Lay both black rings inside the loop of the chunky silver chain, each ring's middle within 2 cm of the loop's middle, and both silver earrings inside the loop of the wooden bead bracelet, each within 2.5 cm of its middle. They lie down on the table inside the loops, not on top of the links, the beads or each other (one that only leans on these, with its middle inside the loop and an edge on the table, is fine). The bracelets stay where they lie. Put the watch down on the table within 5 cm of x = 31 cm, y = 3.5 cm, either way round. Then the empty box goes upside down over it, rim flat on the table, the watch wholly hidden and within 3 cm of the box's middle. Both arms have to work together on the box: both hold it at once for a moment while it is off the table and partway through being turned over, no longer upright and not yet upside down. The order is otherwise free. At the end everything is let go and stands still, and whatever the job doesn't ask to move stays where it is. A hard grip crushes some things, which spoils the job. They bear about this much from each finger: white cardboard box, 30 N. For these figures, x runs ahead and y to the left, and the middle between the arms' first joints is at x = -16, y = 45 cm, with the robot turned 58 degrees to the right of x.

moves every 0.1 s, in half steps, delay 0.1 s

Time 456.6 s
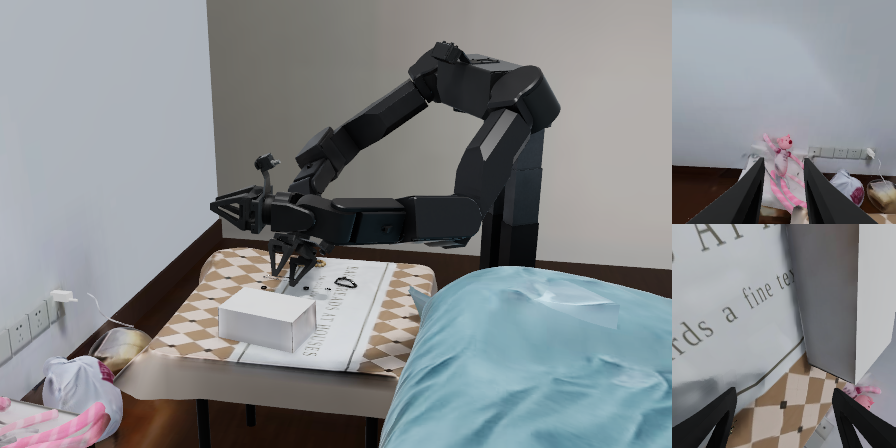C520 R467693681471579446448440439070e490631778 L442618601402495517517500599029e561630617

R458500538524524481492
R465498530522522480492
R465498532522522480492
R463500537522522480492
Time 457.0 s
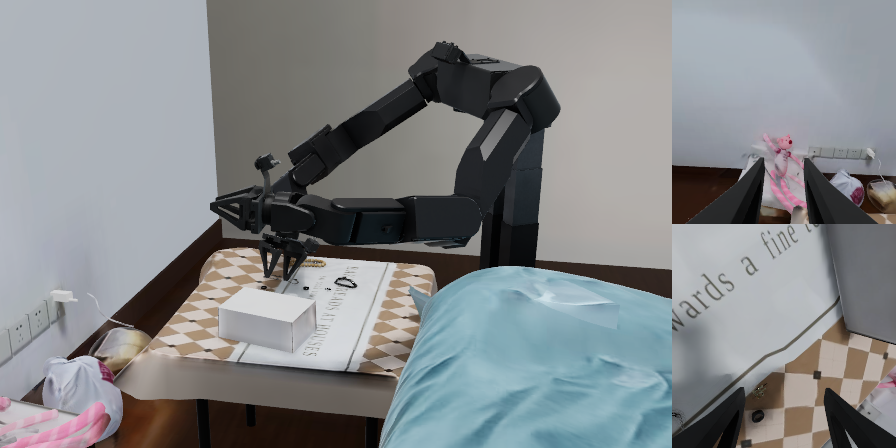C520 R463696690478592468431462438058e488629775 L442618601402495517517500599029e561630617

R463502537523524479492
R465504538523524479492
R467502532521522482492e499488463
R473498522513516488495
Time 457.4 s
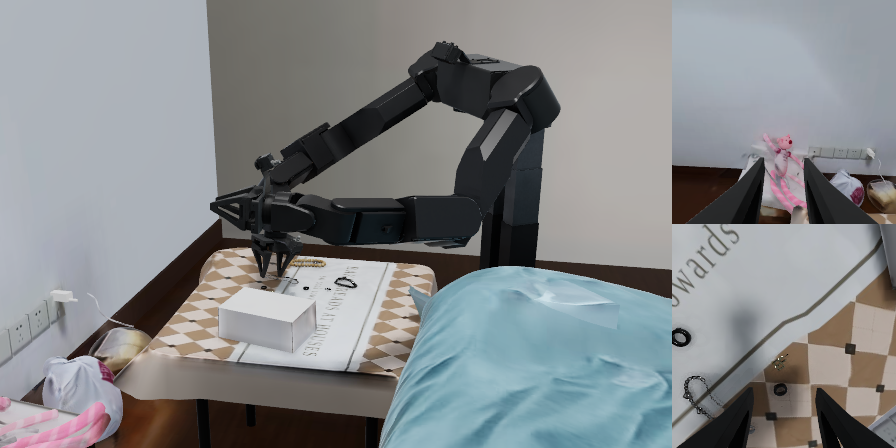C520 R458698698489599488419484444045e487626770 L442618601402495517517500599029e561630617

R481500512507514488500
R482502515510512491500
R480500514510512491500
R485500512507510492500
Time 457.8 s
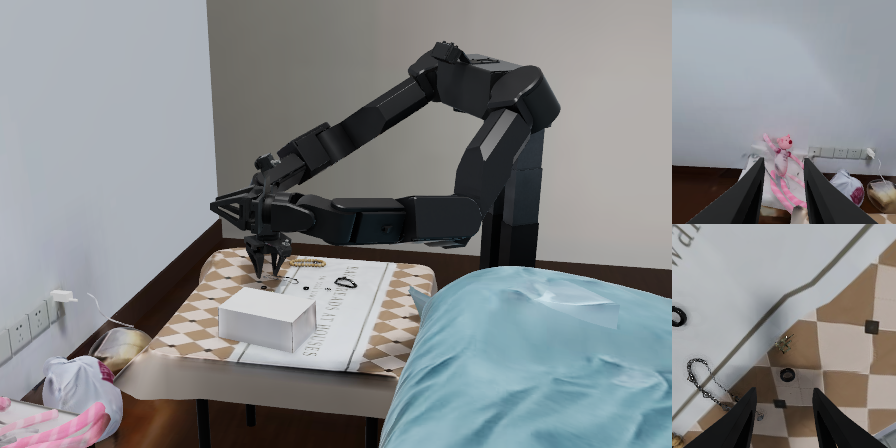C520 R456700702496600497414495449042e487625765 L442618601402495517517500599029e561630617

R486496508503508497500
R490498503
R494504500499502497500
R493508502
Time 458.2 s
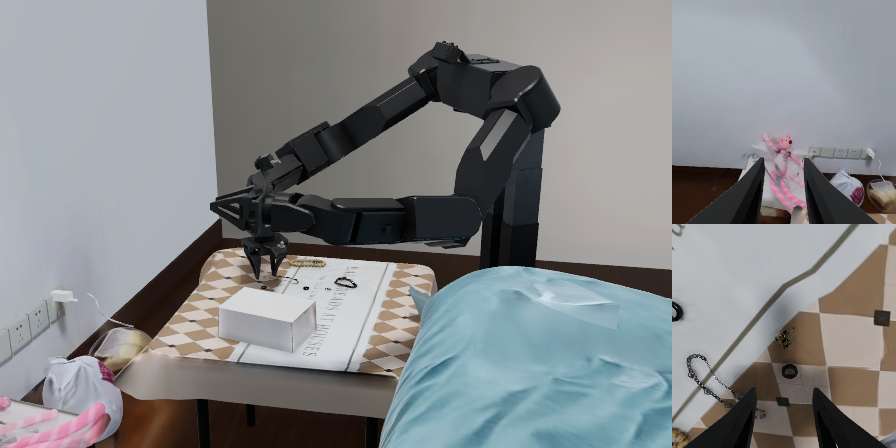C520 R455701703499600500412499452042e487624763 L442618601402495517517500599029e561630617

R491504501503502499500
R491498501
R489492500
R492492499
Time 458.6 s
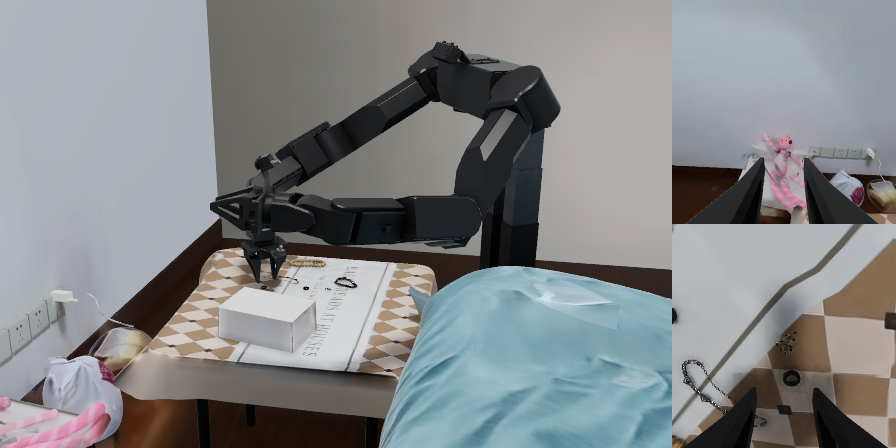C520 R455703703501600501412501453042e488624760 L442618601402495517517500599029e561630617

R491492501
R491492501
R492492499
R496496500
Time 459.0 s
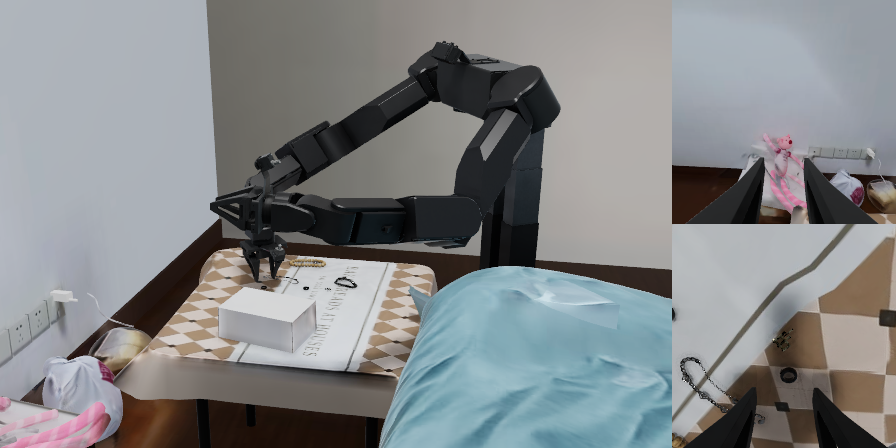C520 R454702703500600500412500453042e487623760 L442618601402495517517500599029e561630617

hold
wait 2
R503508497
R504514495
R506518496
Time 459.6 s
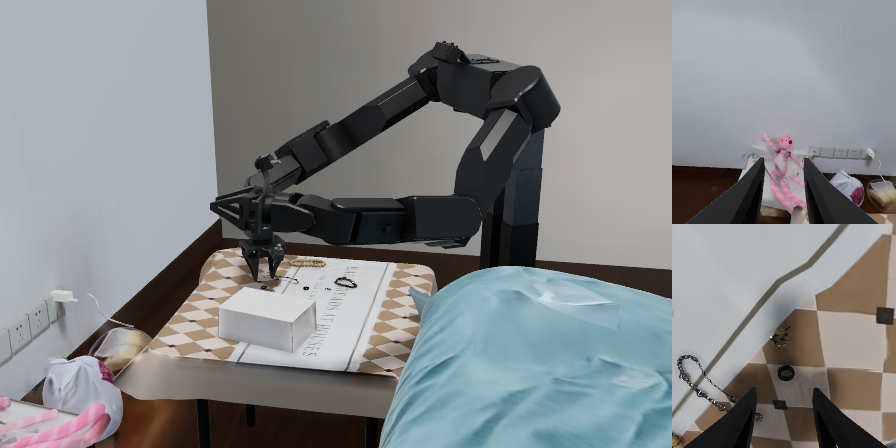C520 R454703703500600500412500453042e487623760 L442618601402495517517500599029e561630617

R504518500
R501518503
R501520503
R502514501
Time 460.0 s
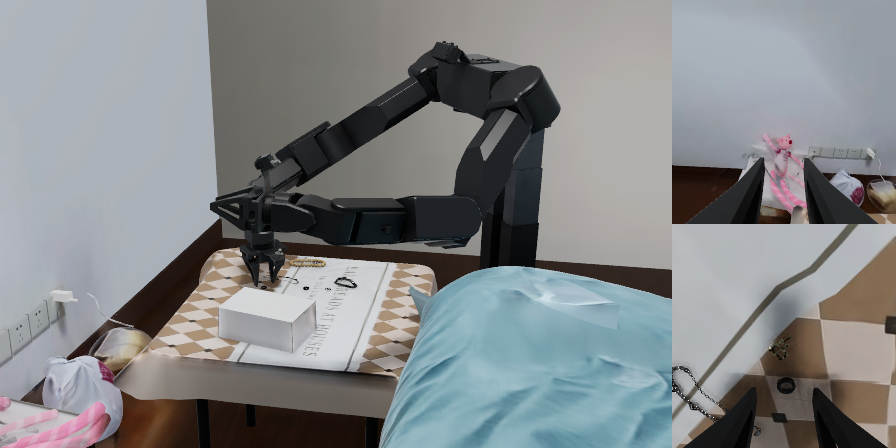C520 R454706703500600500412500452042e488623758 L442618601402495517517500599029e561630617

R502508501
R501508503
R501506503500502500495
R502506501500502500495
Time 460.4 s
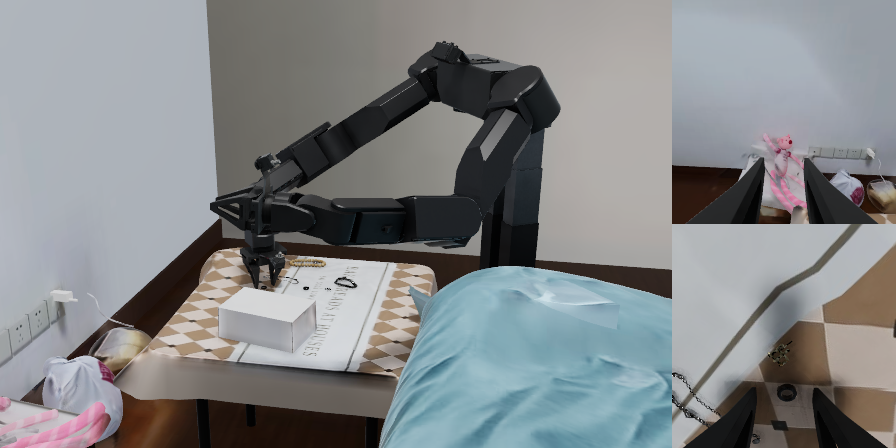C520 R454707703500600501412500453041e488623756 L442618601402495517517500599029e561630617

R503504499500500500492
R503502499500500500492
R504504500500500500492
R505504498499500497493
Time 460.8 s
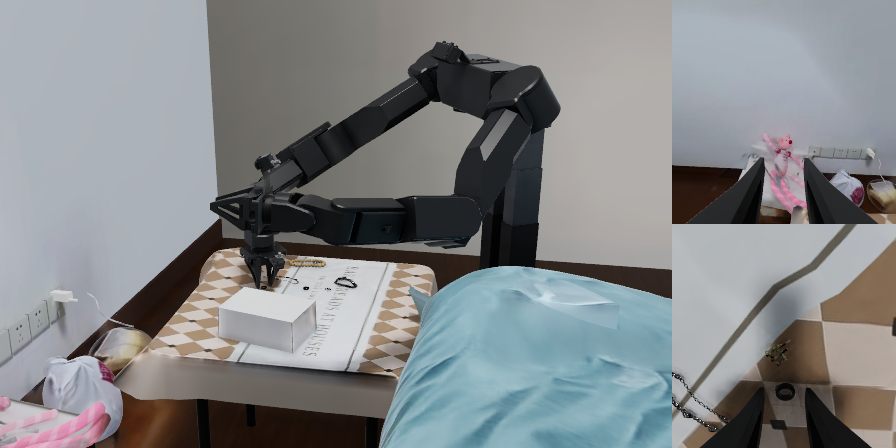C520 R454707703499600501412500453029e488623756 L442618601402495517517500599029e561630617

R504504500499500497495
hold
hold
hold
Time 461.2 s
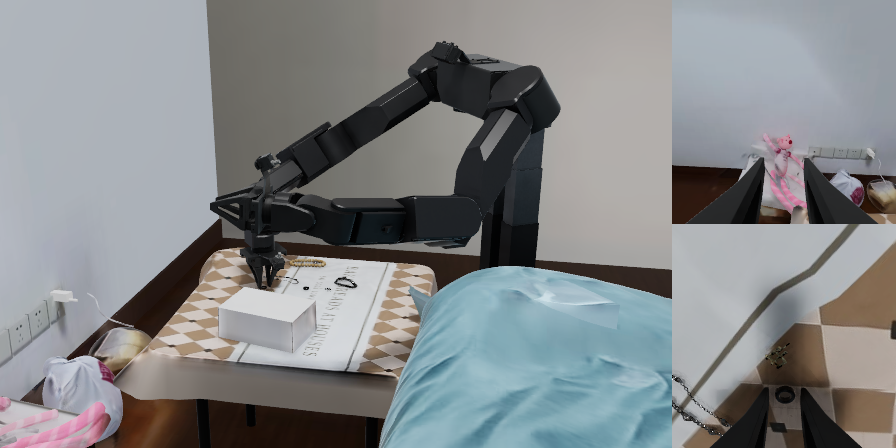C520 R454707703500600500412500453023e488623756 L442618601402495517517500599029e561630617

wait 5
R500500500500500500495
R502500501500500500495
R502500501500500500495
R501500498498500499495
R499498497498500499495
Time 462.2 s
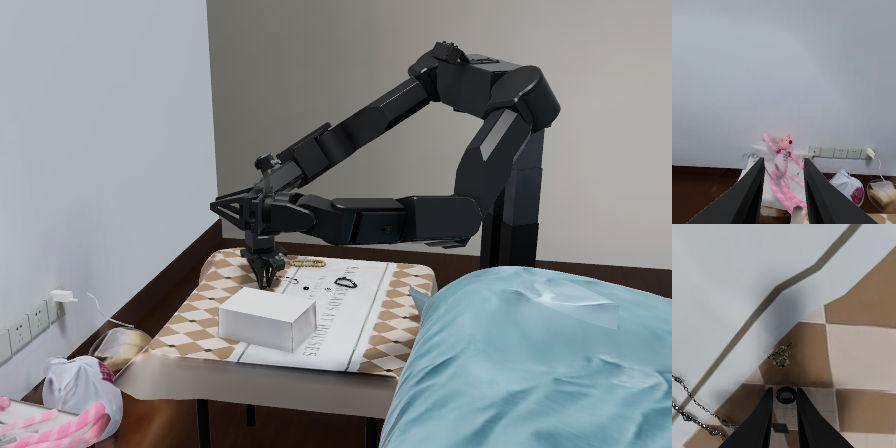C520 R454708703500600501412500453016e488623756 L442618601402495517517500599029e561630617

R497498501500500500495
R497496501501500503495
R498496499501500503495
R503498492496500499495
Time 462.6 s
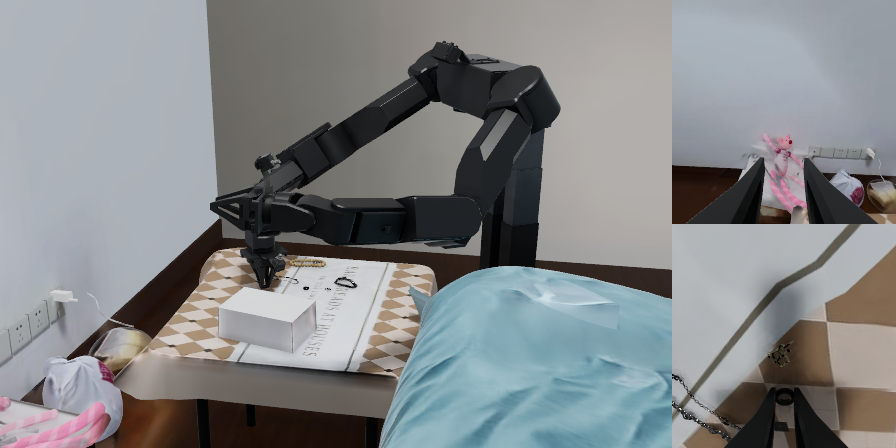C520 R454708703499600502412500453013e488623756 L442618601402495517517500599029e561630617

R501486498498500499509
R499472504
R524462498
R545462504
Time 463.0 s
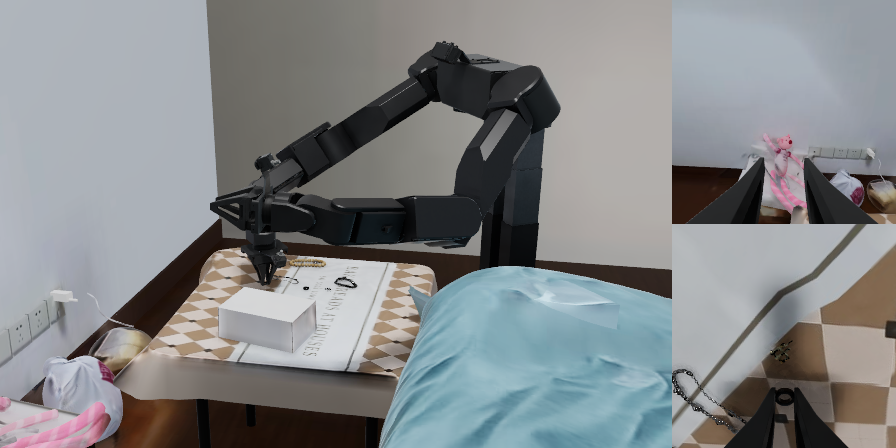C520 R455704703499600502412500453013e489624759 L442618601402495517517500599029e561630617

R569482504494498498500
R575492500494498498500
R575492498
R574490502
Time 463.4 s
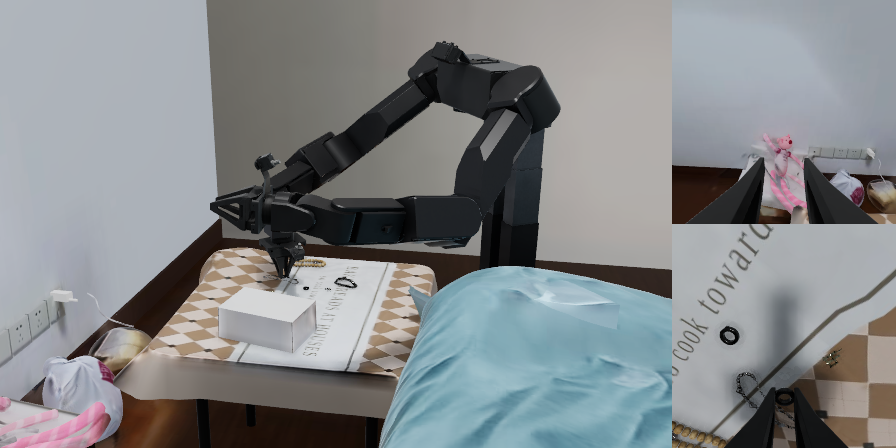C520 R468701704500600503411502454014e492634771 L442618601402495517517500599029e561630617

R574490506
R574490506e502506541
R575490504e496494535
R567490514502492507500
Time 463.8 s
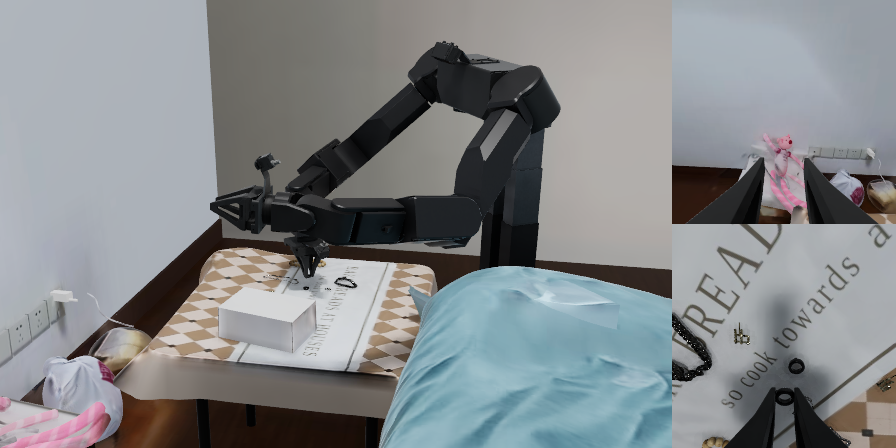C520 R484701704502600501411502455014e495640778 L442618601402495517517500599029e561630617

R572488507
R580496508e503504520
R570500511e494492515
R548494514503494503500
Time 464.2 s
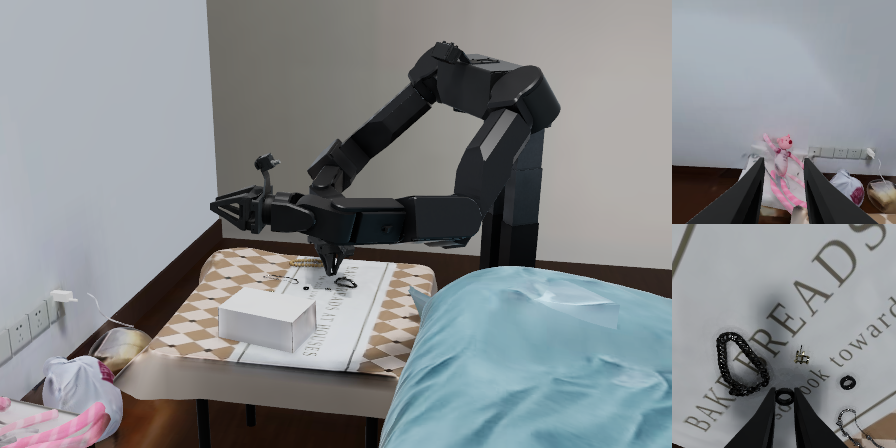C520 R498700706501600500411501454014e496642782 L442618601402495517517500599029e561630617

R536488507
R524494505e485478501
R521510508e482472497
R503514514505496504500
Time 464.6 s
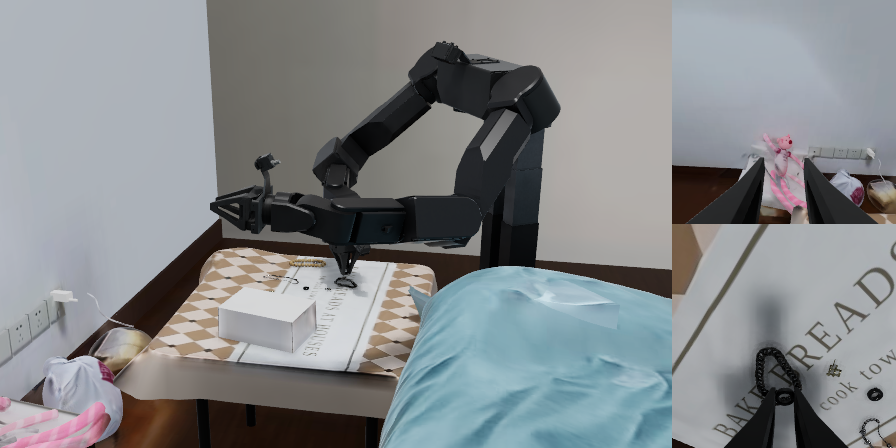C520 R506700706501600500412501453014e495640783 L442618601402495517517500599029e561630617

R504510508
R505510508e483476494
R504512506e478468490
R492508510
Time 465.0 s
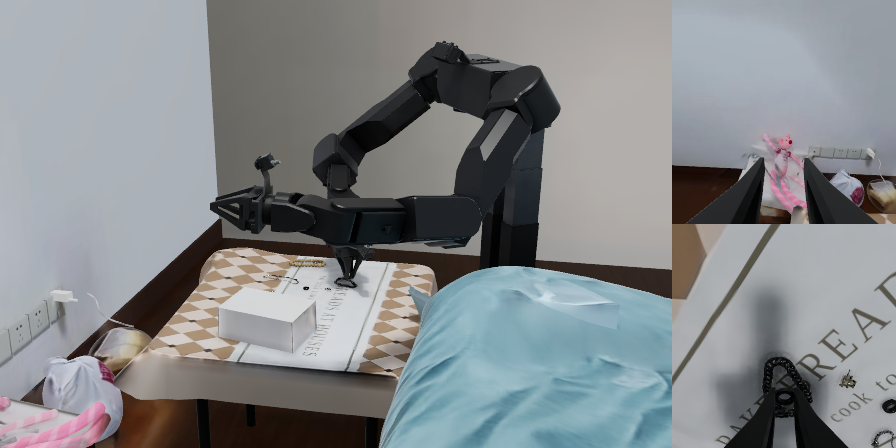C520 R508703706501600500412501453014e493637782 L442618601402495517517500599029e561630617

R489508507
R493510508
R493510508e484474492
R491510507e481470489
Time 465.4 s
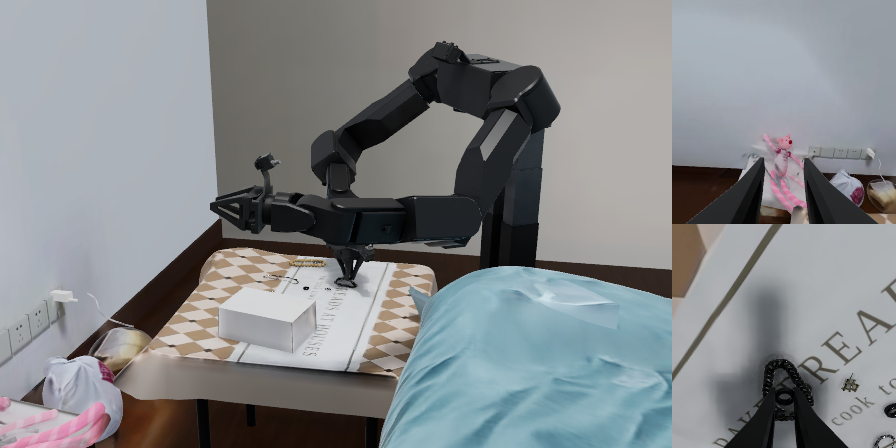C520 R508704706501600499412500452014e492635781 L442618601402495517517500599029e561630617

R486502510505500504500
R490498505
R494500504
R494500504
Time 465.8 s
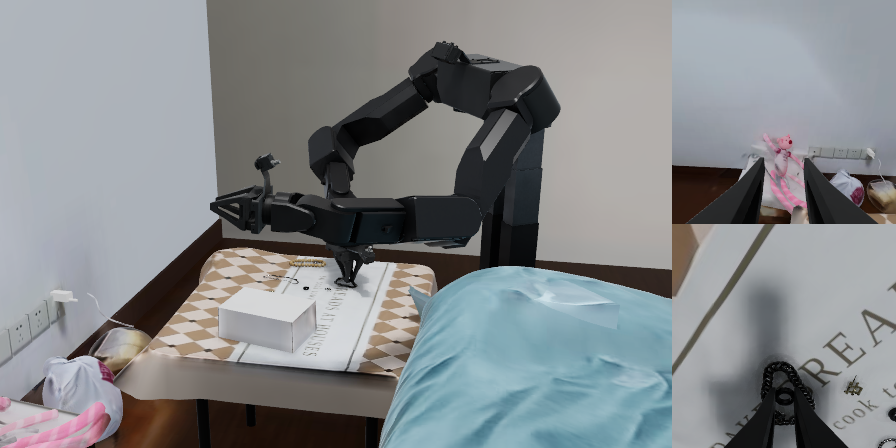C520 R507705706500600500412500452014e490632779 L442618601402495517517500599029e561630617

R494500504
R494500504
R494500504
R494500504
R497500503
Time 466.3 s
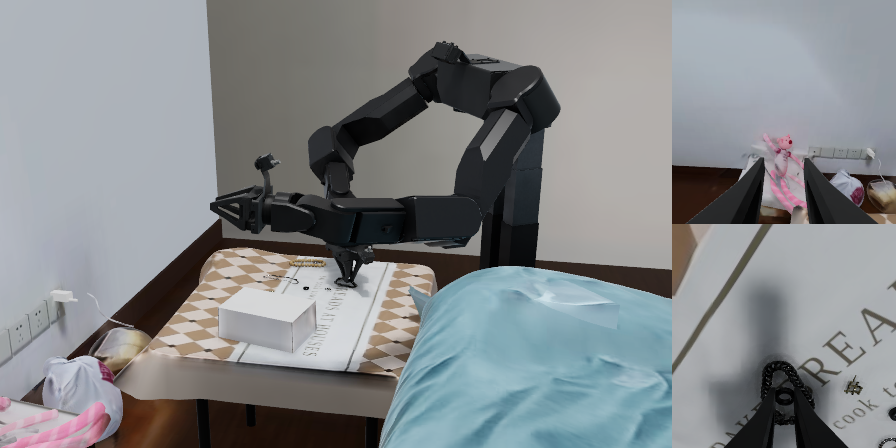C520 R507705707500600500412500452014e490632779 L442618601402495517517500599029e561630617

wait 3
R499500504
R499500508
R500500506
Re494490498
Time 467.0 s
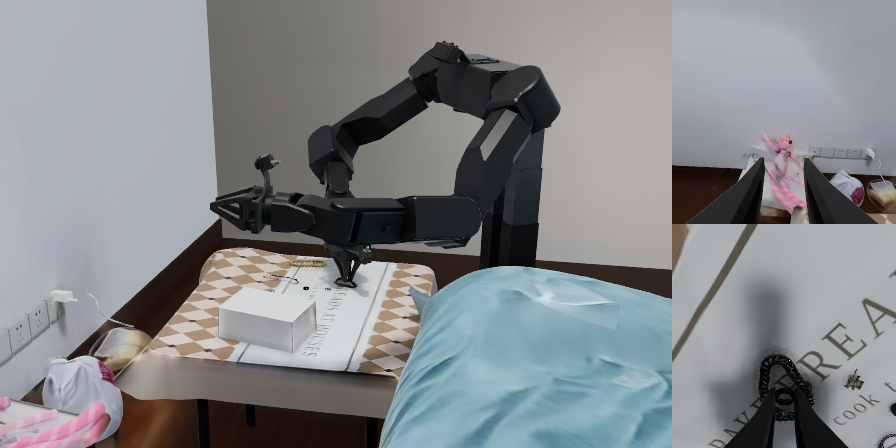C520 R506705708500600501412500453014e490631780 L442618601402495517517500599029e561630617

R505498498e494490493
R503496497
R506496496
R508498496
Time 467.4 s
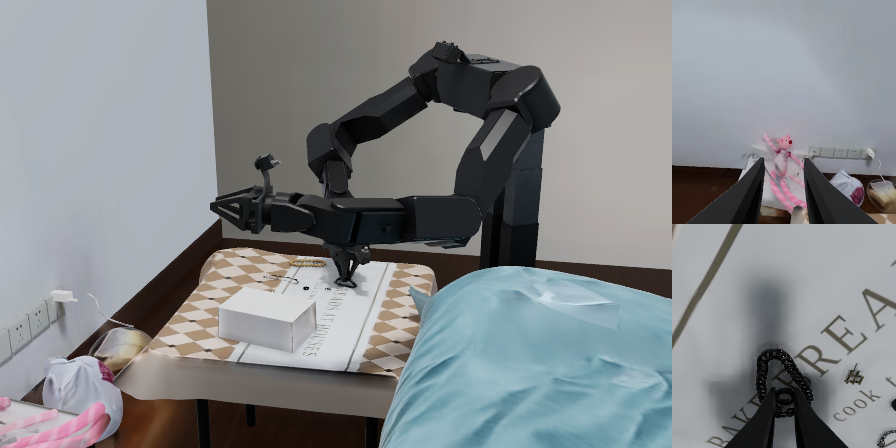C520 R505705709499600502411500454014e489630780 L442618601402495517517500599029e561630617

R508498496
R506498496
R505500498
hold
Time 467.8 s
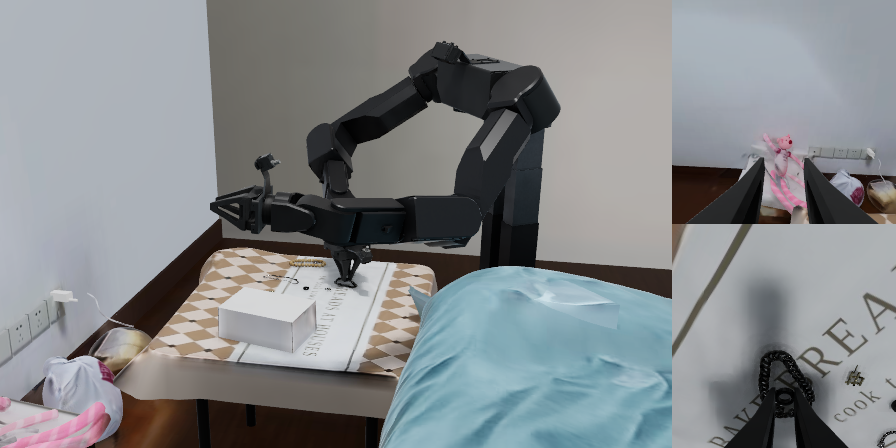C520 R506705708499600501412500453014e489630780 L442618601402495517517500599029e561630617

hold
hold
R500500500500500500514
R500500500500500500508
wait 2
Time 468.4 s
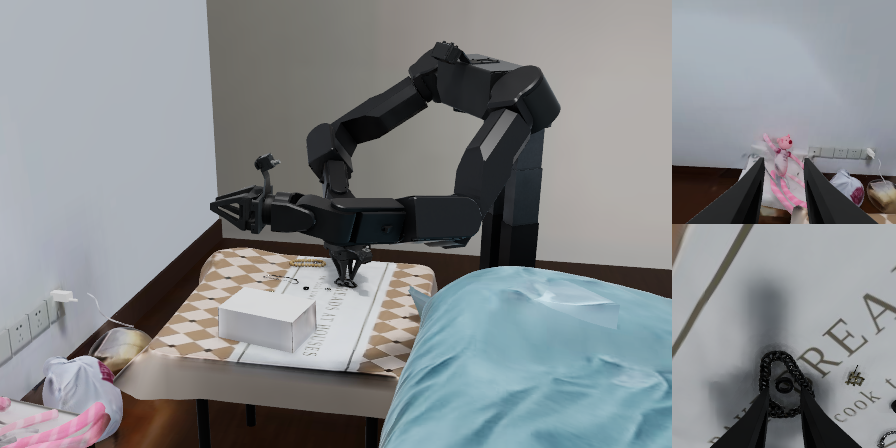C520 R506705708499600501412500453023e489630780 L442618601402495517517500599029e561630617

hold
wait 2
R498486499
R494470498
R464470487497498501520
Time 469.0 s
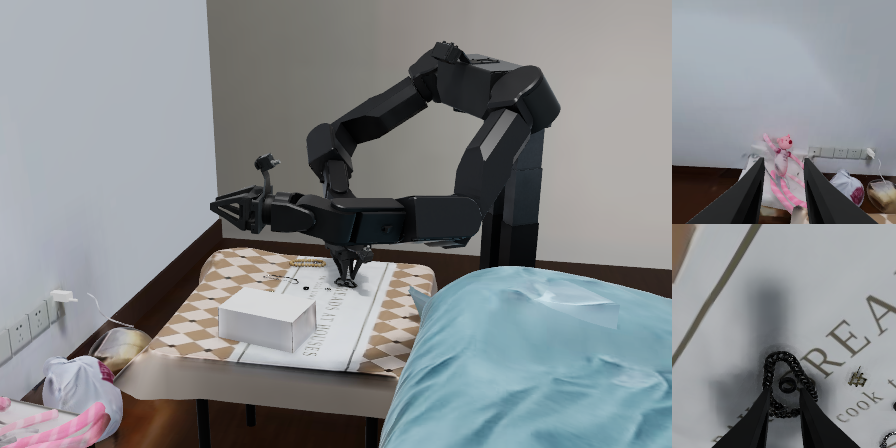C520 R507704708501600502412501453022e488629780 L442618601402495517517500599029e561630617

R430478481497500501520e475450480
R422486482500506504511e477452475
R413498487504504508500
R432508481
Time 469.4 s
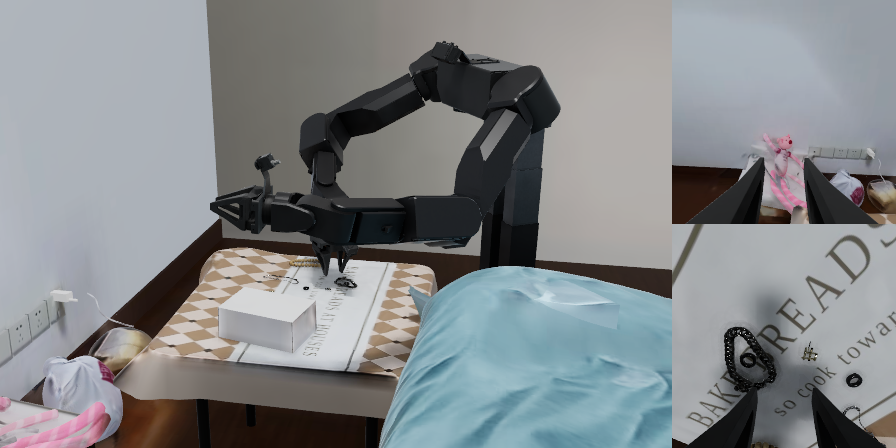C520 R496699706500600500412500452041e485622777 L442618601402495517517500599029e561630617

R432510483
R433504486503506503500
R447508487503506503500
R464514489
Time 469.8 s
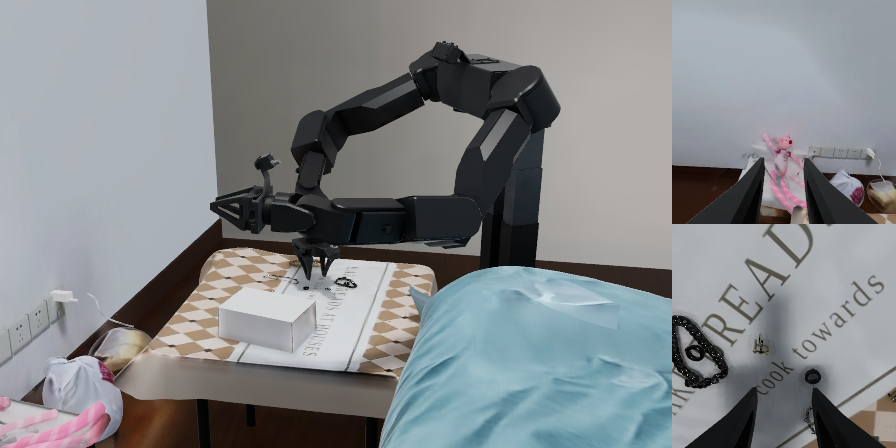C520 R486701703500600500412501452041e484619773 L442618601402495517517500599029e561630617

R471516491
R472512494
R479512499
R485512499
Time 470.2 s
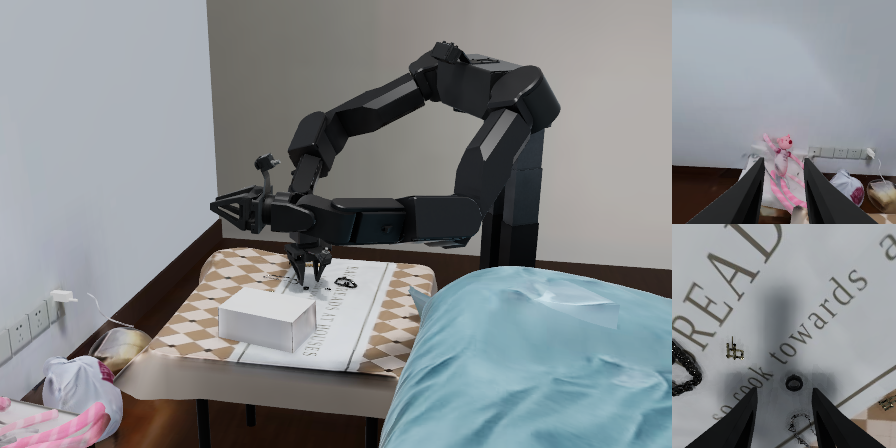C520 R482704702501600501412501453041e485619769 L442618601402495517517500599029e561630617

R492516499
R497516497
R498516499
R500516500
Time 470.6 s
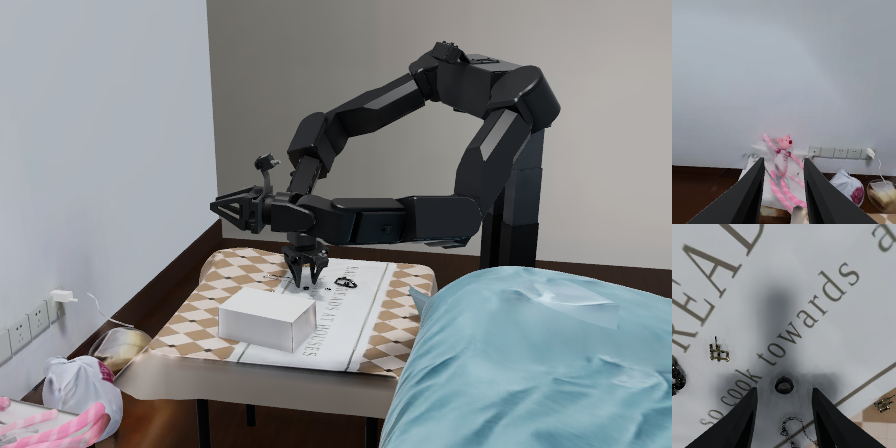C520 R480706702500600500411500454041e485620768 L442618601402495517517500599029e561630617

R502512501502500501495
R500508500502500501495
R503506499500498500492
R501506498500500500492
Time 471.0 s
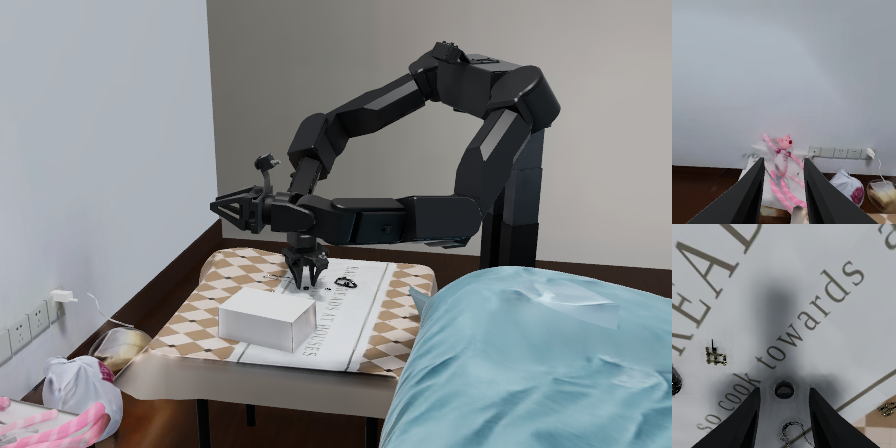C520 R480707702500600500411500454035e485620768 L442618601402495517517500599029e561630617

R500506500502500501492
R502506501500500500493
hold
hold
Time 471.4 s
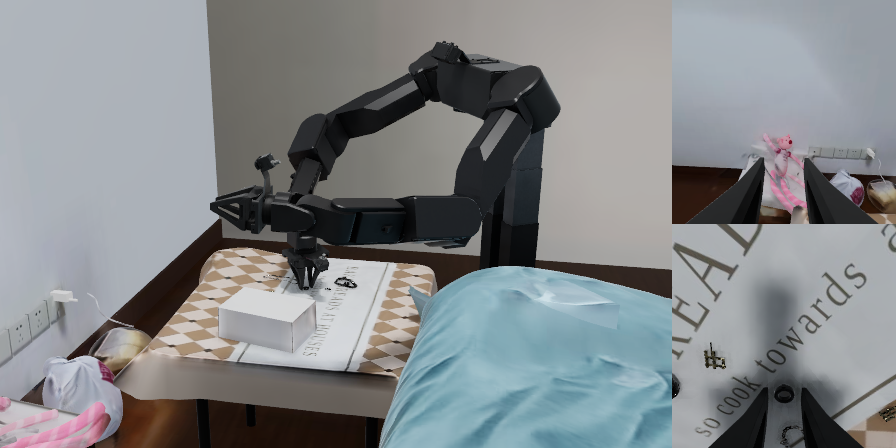C520 R480707701500600501412500453024e485620767 L442618601402495517517500599029e561630617

hold
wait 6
R500500500500500500495
R500498500500500500495
R500498500500500500495
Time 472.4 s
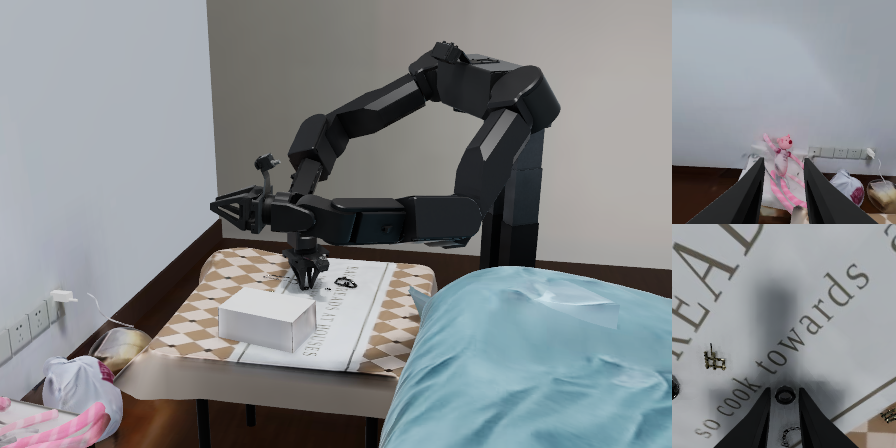C520 R480708701500600500412500453020e485621767 L442618601402495517517500599029e561630617

R501500498500500500495
R499500497500500500495
R500500500500500500495
R499500502500500500495
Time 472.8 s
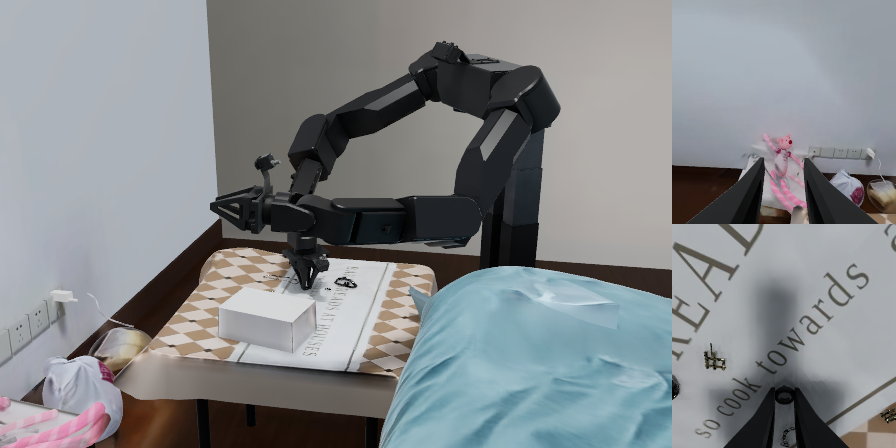C520 R480708701500600500412500453014e485621767 L442618601402495517517500599029e561630617

R500498500500500500495
R498500499500500500495
R501482498500500500509
R500466500
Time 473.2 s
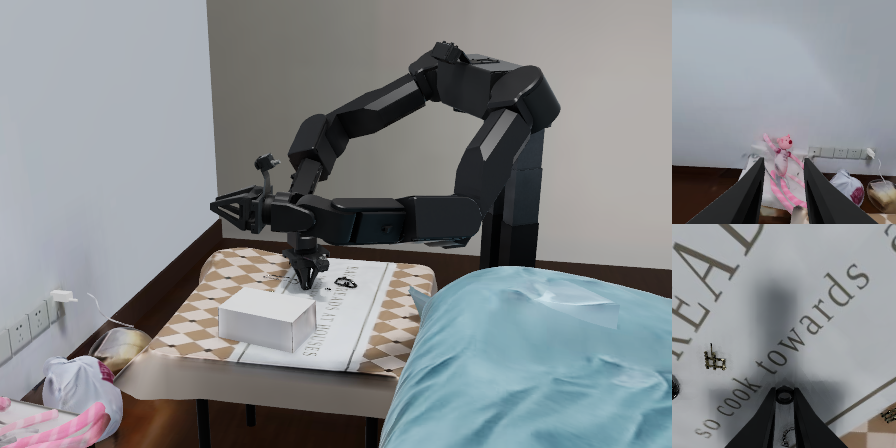C520 R480708702500600501412500453013e485620768 L442618601402495517517500599029e561630617

R528458506
R540452519
R542464520
R553476518496496499500
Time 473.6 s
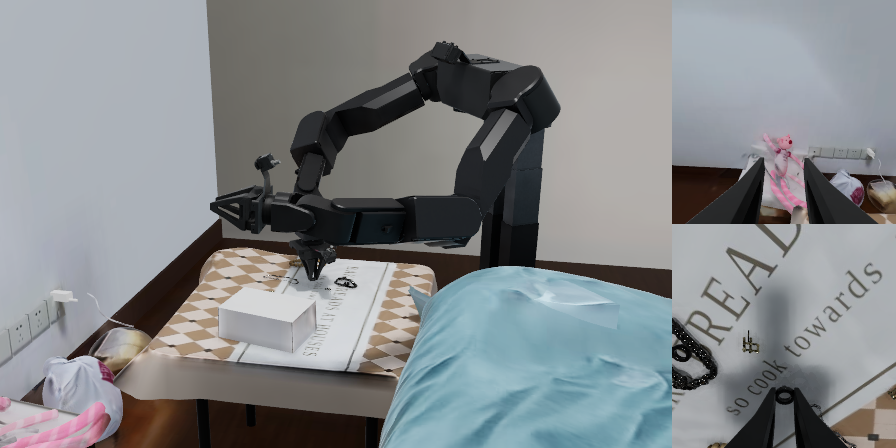C520 R486702704499600502411500454013e484620773 L442618601402495517517500599029e561630617

R561482520
R567488527498496495500
R557492523
R532492512
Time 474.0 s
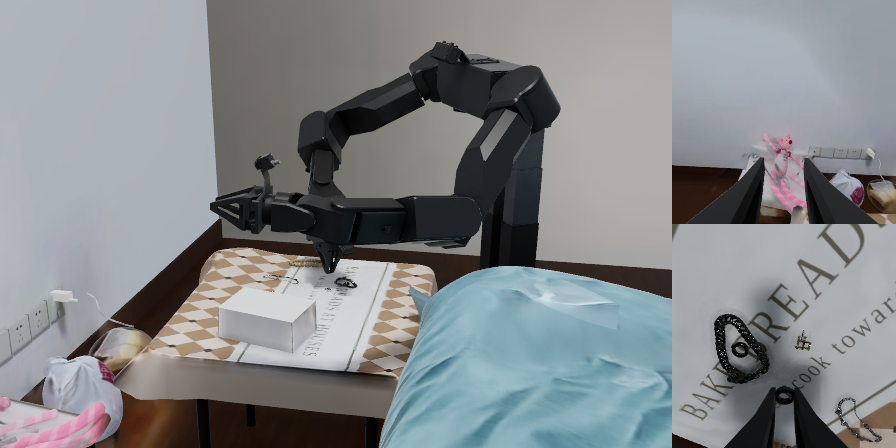C520 R496699708499600501412500453013e485621779 L442618601402495517517500599029e561630617

R524502509
R519508511e497492503
R523512517e497490503
R516508519
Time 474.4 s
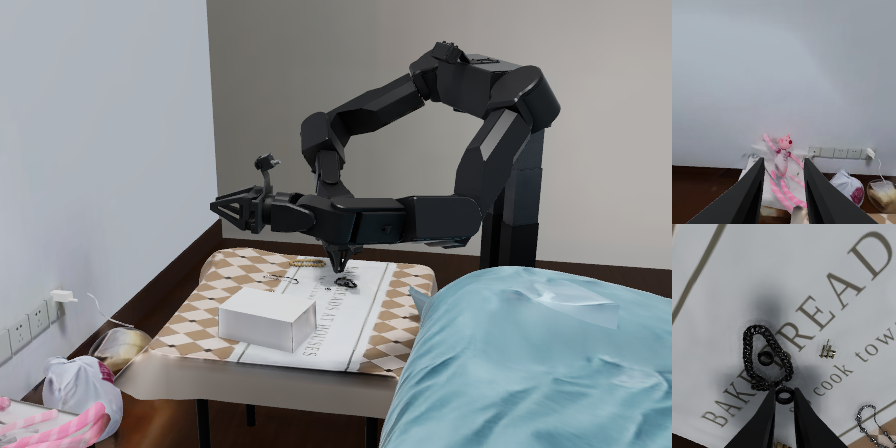C520 R502700710500600500412501453013e485622780 L442618601402495517517500599029e561630617

R501502509
R497506503
R494512504
R496514505
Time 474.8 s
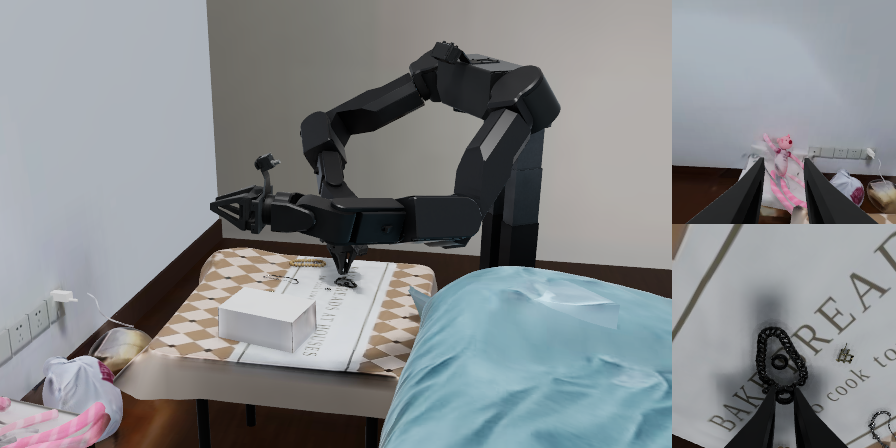C520 R503701711501600500412500452013e485622780 L442618601402495517517500599030e561630617

R496516505
R498516506e497494490
R498510506e496492492
R493502506
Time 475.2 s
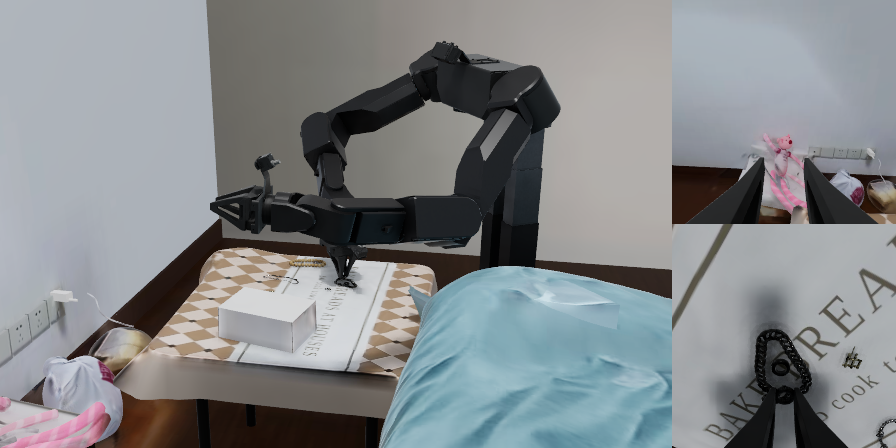C520 R504704712501600500412501452013e485622780 L442618601402495517517500599030e561630617

R490494498
R491494497
R491494497
R492496497
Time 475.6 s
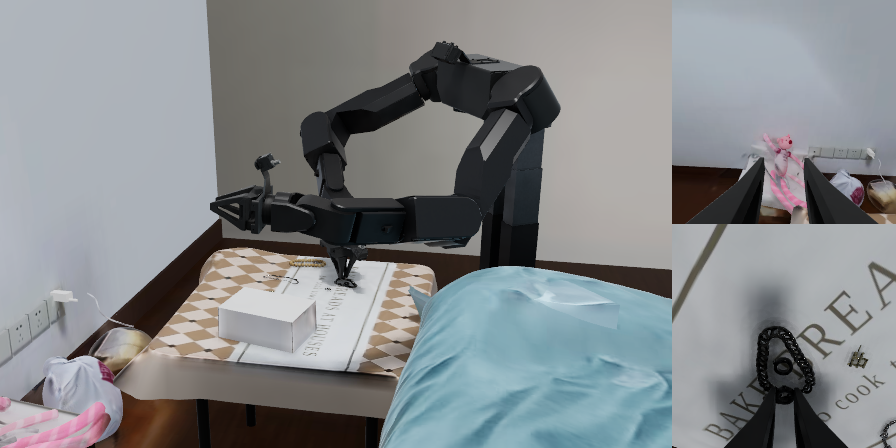C520 R503704712500600501412501452013e485622780 L442618601402495517517500599030e561630617

hold
hold
hold
hold
R500500500500500500514
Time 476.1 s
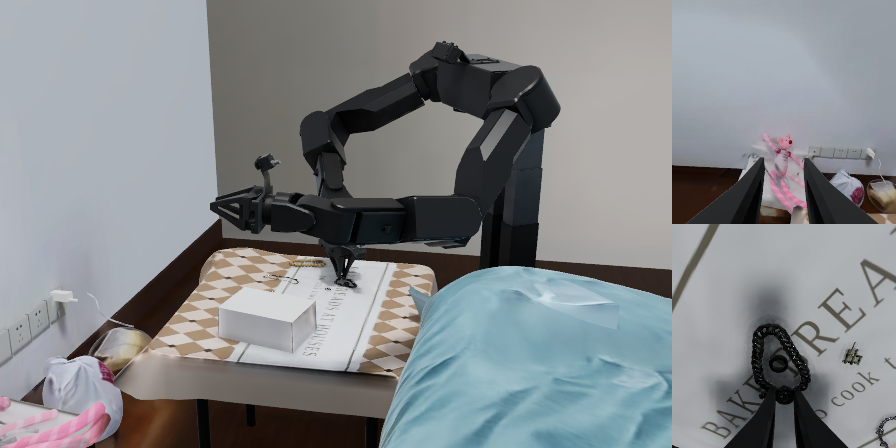C520 R502704712500600501412500453013e485622780 L442618601402495517517500599030e561630617

R501500498500500500508
hold
hold
hold
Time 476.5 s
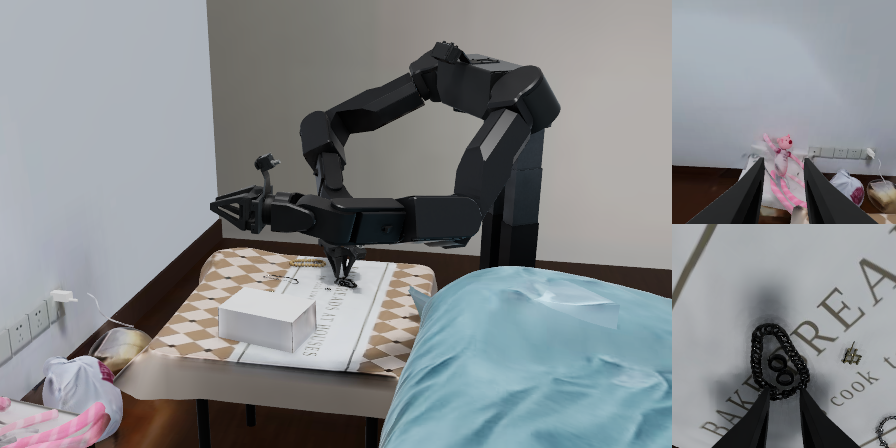C520 R502704712500600501412500453022e485621780 L442618601402495517517500599030e561630617

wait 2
R500488500
R500478500
R485476482499510502518
R477478464497518501518
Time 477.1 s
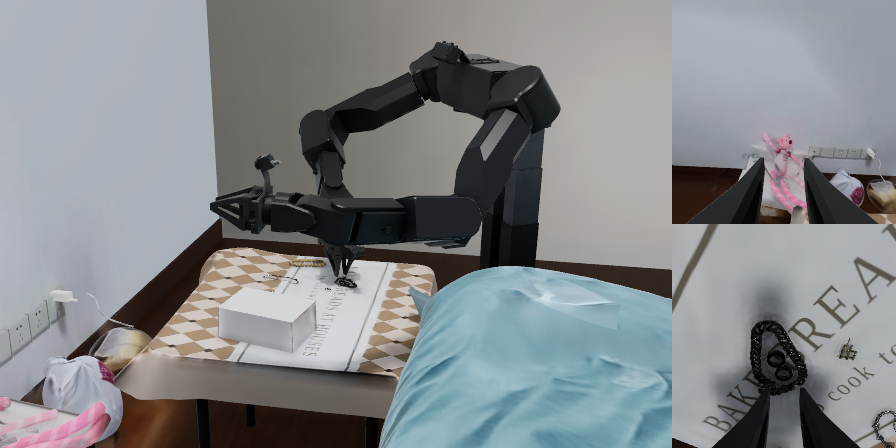C520 R502702712500600502411501455026e485621779 L442618601402495517517500599030e561630617

R473492452497518501510
R469506457498518499500
R471512470500516500500
R477510483502512501500e500494477
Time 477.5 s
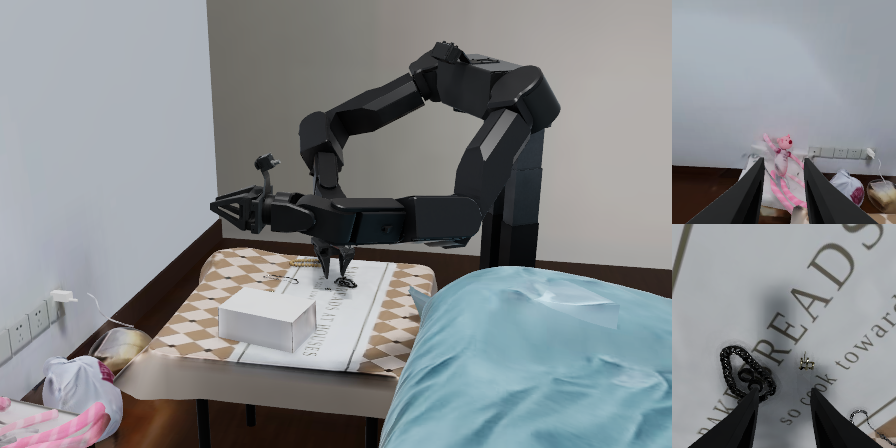C520 R497701704500600501406500465039e485621774 L442618601402495517517500599030e561630617

R492516488500506500500e501496481
R493520495
R497524503502502501500
R499520504
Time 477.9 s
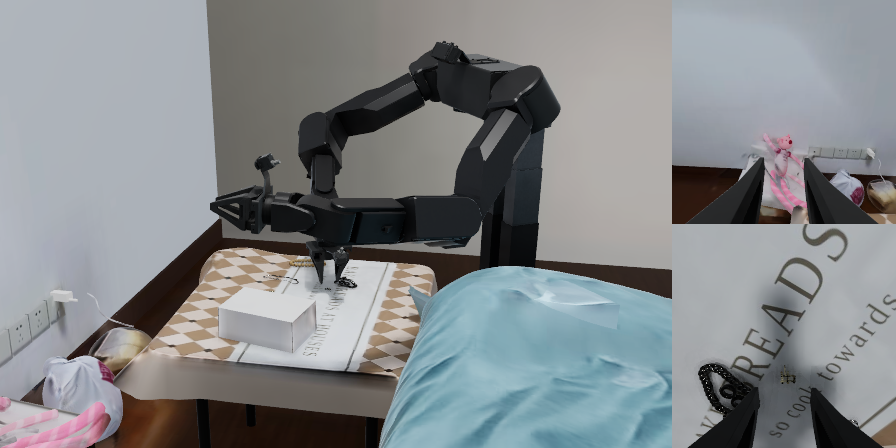C520 R494703700500600500405500470039e485620771 L442618601402495517517500599030e561630617

R505522504
R509526505
R508526507
R507522509
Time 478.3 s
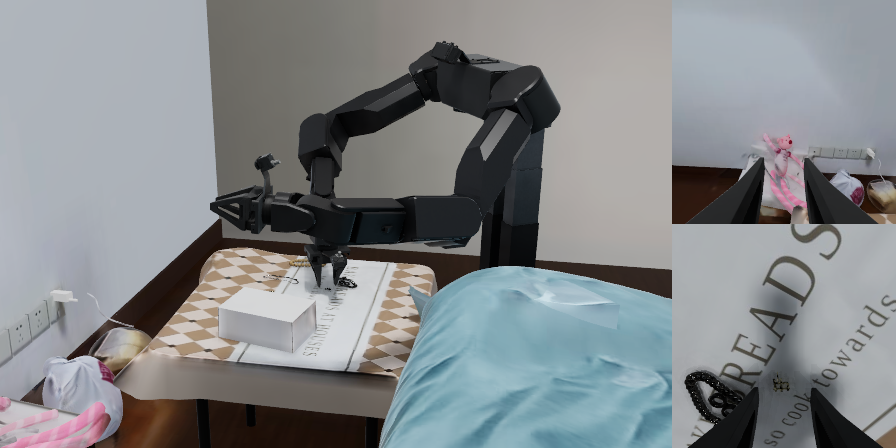C520 R493705700499600500404499471039e485621770 L442618601402495517517500599030e561630617

R506516507
R509514505503500499495
R509512505503500499495
R511512506501498498492
